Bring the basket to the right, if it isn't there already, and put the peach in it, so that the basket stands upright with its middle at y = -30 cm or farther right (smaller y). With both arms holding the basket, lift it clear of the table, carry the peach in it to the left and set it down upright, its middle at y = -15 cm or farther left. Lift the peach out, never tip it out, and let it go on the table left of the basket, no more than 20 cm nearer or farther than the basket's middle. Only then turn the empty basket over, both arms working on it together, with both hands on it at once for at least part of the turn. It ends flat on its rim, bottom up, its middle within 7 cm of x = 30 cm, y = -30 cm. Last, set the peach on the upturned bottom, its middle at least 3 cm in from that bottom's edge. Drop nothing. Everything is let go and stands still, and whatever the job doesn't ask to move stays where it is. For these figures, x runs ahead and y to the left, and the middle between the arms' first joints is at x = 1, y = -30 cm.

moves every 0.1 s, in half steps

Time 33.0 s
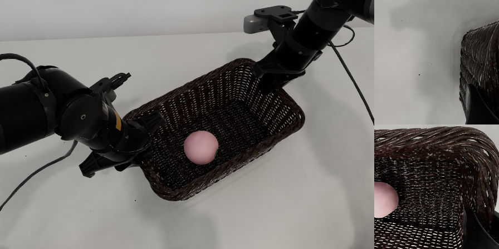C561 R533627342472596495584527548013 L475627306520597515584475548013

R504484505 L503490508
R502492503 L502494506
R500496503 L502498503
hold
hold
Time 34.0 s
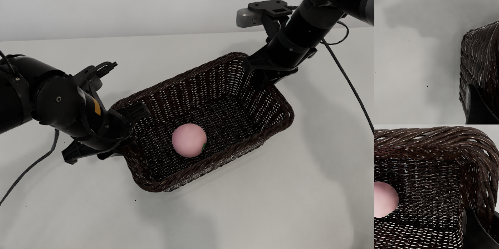C561 R527624342472596500587526542013 L467625311521596517587474541013

R437510471497522502490 L417508517498522501490
R445510472496520501490 L427508514497520500490
R445508472496522501490 L427510514497520500490
R439508471497524500490 L425510515497522500490
R437508471498524501490 L422508517497522500490
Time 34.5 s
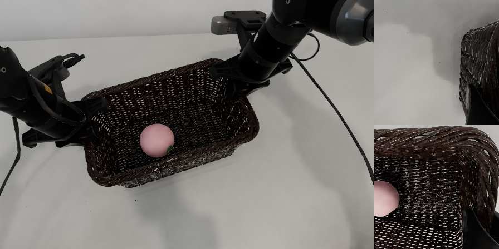C561 R516624337471596502592527530013 L453625315523596513592474529013

R435508469498526501490 L420508521498524501490
R434508470498526501490 L421508526498526501490
R433506473498526501490 L422508527497526500490
R431510473500526500490 L421512529497526500490
R429514474500526500490 L422516527497524500490
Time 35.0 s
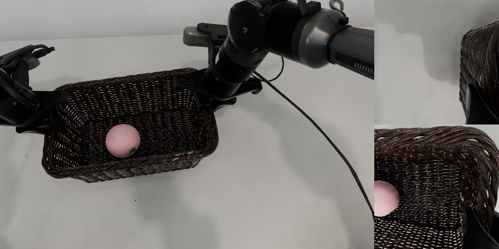C561 R501625330472596506595528511013 L434625320525597507596475510013

R431514480500524500490 L427518527498522501490
R450512488500518500490 L448516521500516500490
R466524496503512500490 L467526513500510500490
R477532500503508500490 L479536509500506500490
R482538504503506500490 L483540508
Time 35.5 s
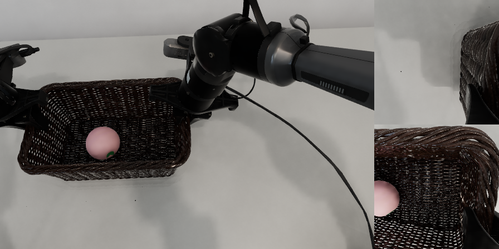C561 R493628327472596508596528502013 L425628324525597505597475502013

R485538504503506500490 L488540507500504500490
R488534501 L490536503
R490530500 L491534502
R492528499 L493532501499502498490
R492528499502504499490 L493532501
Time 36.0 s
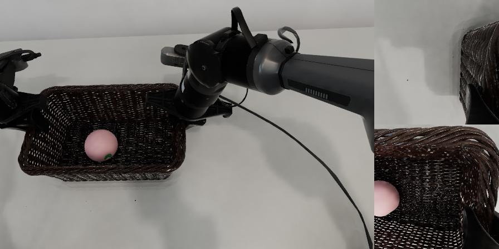C561 R491632327472596509596528500013 L423632325525597504597475499013

R493528501 L493532498
R493526501 L493528498
R496520501 L498522497
R498516501 L499518496
R498516501 L499518496
